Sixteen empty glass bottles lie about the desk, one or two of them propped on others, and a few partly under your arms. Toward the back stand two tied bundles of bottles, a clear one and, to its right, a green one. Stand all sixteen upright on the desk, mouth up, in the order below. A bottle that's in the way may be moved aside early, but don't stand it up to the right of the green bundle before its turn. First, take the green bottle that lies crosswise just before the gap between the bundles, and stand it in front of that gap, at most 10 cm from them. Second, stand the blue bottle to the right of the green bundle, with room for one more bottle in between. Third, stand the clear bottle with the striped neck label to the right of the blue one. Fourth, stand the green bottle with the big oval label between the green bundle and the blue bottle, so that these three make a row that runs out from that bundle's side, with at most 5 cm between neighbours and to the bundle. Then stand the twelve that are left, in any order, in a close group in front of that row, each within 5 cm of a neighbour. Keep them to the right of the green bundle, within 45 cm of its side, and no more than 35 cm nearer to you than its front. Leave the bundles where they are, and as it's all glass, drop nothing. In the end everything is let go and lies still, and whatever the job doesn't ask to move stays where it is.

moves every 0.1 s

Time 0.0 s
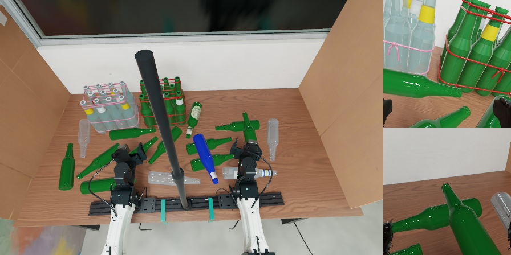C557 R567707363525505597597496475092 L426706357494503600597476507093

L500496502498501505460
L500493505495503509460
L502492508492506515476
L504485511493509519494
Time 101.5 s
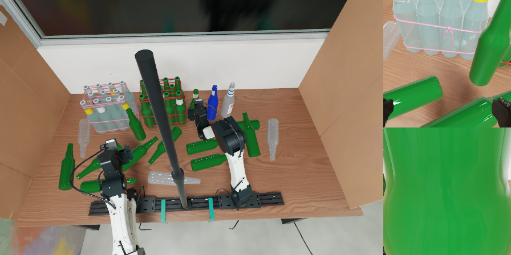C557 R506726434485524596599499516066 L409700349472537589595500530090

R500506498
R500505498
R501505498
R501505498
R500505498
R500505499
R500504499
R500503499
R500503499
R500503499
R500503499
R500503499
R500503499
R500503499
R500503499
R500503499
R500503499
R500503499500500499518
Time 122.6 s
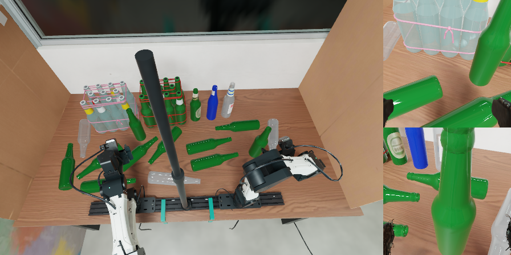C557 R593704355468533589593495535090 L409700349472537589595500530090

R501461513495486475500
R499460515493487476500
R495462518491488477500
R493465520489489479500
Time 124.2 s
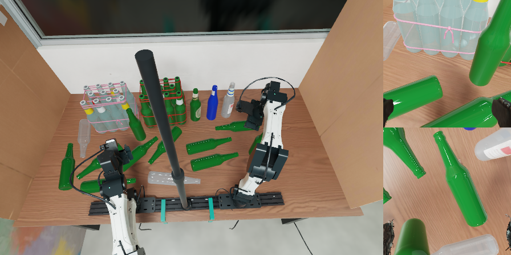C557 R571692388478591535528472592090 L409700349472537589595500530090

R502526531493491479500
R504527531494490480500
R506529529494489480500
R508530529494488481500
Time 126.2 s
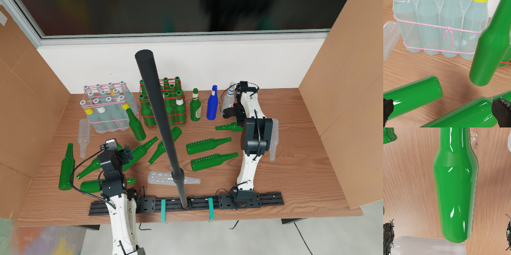C557 R571717407511599513491488599090 L409700349472537589595500530090

R502499508502498498500
R502499508501498498500
R501500506
R501500504
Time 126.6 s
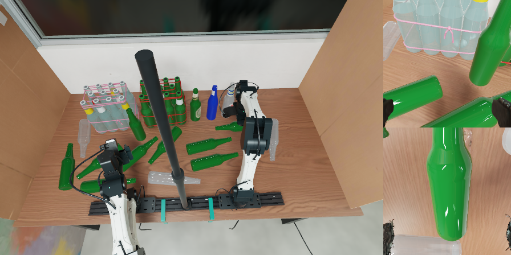C557 R572717409512598514489487599090 L409700349472537589595500530090

R500501501
hold
hold
hold
R502515498498500500500
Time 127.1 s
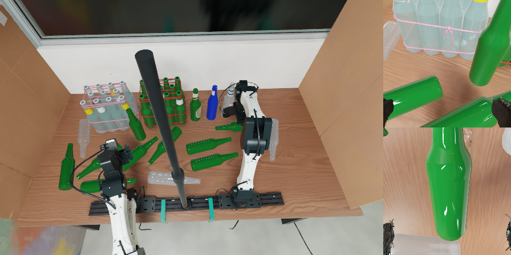C557 R572717409512598515489487598090 L409700349472537589595500530090

R503530496496501501500
R504541491494501501500
R506549486492501501500
R508549487493501501500
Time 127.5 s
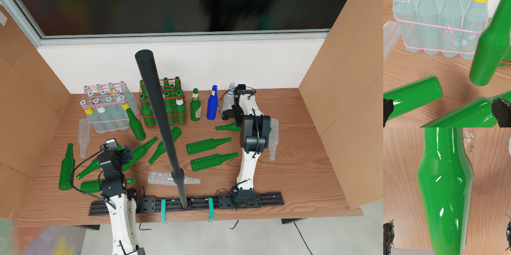C557 R572726411512598514488487598090 L409700349472537589595500530090

R509546489494502501500
R509542488495502501500
R508536488495502501500
R506530488495501501500
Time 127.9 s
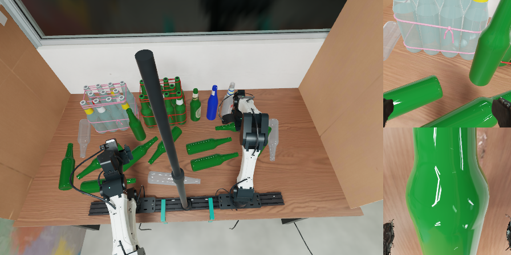C557 R573738412512598514488488599090 L409700349472537589595500530090

R506526489496501501500
R506523488497501501500
R505520487496502501500
R503516489496501501500
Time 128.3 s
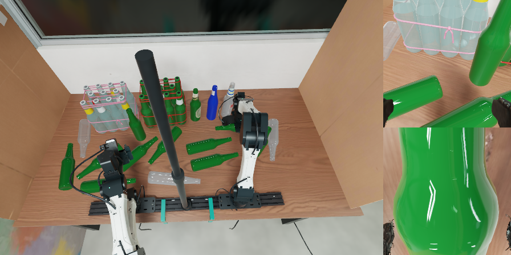C557 R574742413512598514488487598090 L409700349472537589595500530090

R502513493497501501500
R501510495499500501500
R500508498
R499507497499500501500
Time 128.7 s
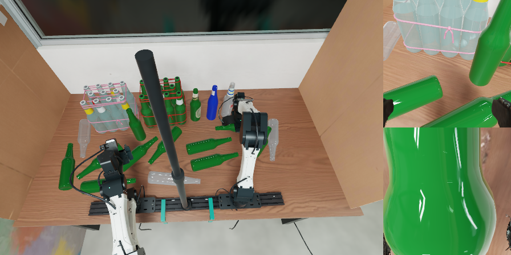C557 R574743414513598515488486598090 L409700349472537589595500530090

R499507496
R500506496
R501505496
R501505496
R501505496
R501505496
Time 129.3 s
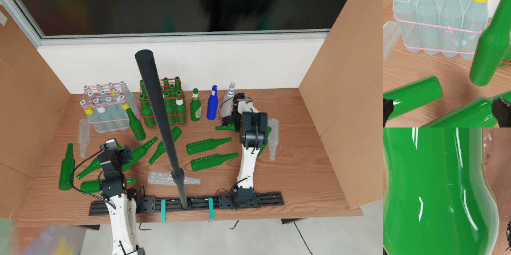C557 R574744414513598515488486598090 L409700349472537589595500530090

R500504495
R500504495
R499504495
R499504495
R499503496
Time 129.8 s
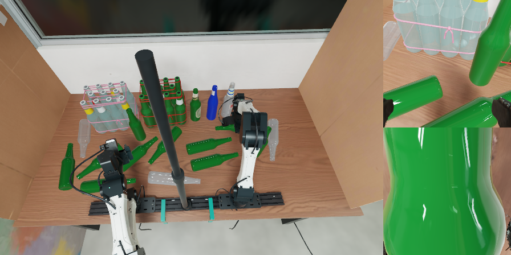C557 R574744413512598515488487598090 L409700349472537589595500530090

R499501498
hold
hold
R500501499500500500460
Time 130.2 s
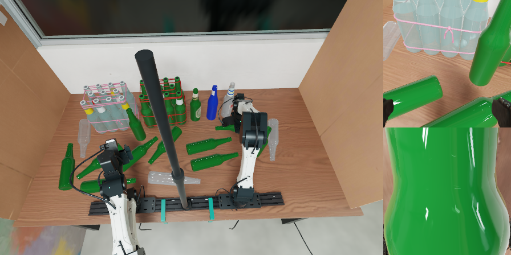C557 R574745413512598514488488598080 L409700349472537589595500530090

R500501499500500500460
R500500500500500500460
R500500500500500500460
R500500500500500500460
